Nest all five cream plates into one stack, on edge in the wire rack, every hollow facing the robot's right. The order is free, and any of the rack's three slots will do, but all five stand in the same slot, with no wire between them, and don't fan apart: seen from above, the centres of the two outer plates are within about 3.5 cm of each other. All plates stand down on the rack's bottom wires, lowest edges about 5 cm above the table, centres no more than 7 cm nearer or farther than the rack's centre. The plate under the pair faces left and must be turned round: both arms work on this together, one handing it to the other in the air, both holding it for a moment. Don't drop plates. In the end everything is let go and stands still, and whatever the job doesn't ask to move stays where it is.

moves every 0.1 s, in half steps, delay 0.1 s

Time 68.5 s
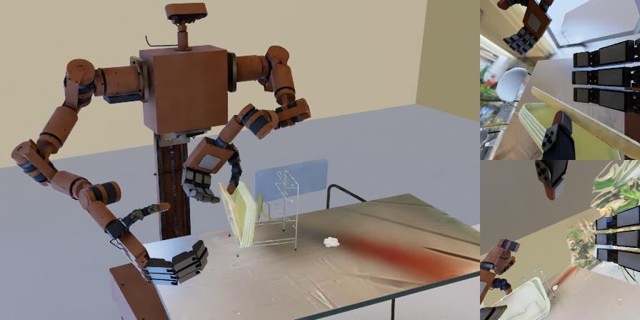C520 R454659573565441548438422489098e337660661 L484683671538545419409532475044e535635736

L492476499498500502509
L493456497
L517456491489498518500
L540462487483496533500e580544529
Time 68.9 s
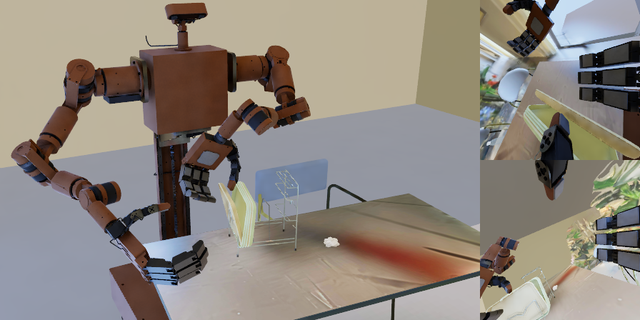C520 R454659573565441548438422489098e337660661 L483677670537544418408528474058e537634736

L551470489484494535495e587548536
L549472488483494533500
L533478490486496527500
L522486496493498517500
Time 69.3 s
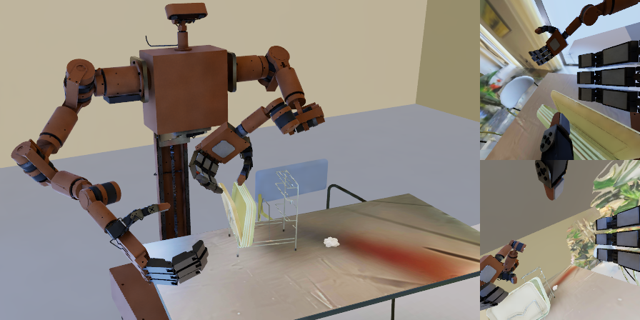C520 R454659573565441548438422489098e337660661 L492671668529542414405503469053e550642742

L512494498497498507500
hold
hold
hold
